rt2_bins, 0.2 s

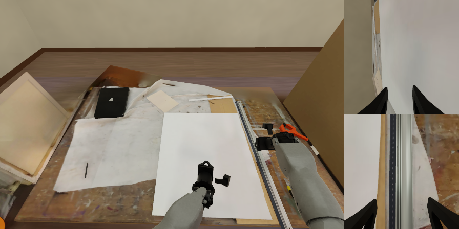R 700 -429 74, 52 -2 -86, -4 -100 0, 60. L 573 -106 94, 87 -27 -42, -43 1 -90, 29. Base. Camera 158 58 850, 71 0 -70, -1 -100 -1

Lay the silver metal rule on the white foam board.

0 132 124 112 129 131 127 82 128 128 128 128 128 128 170 128 128 128
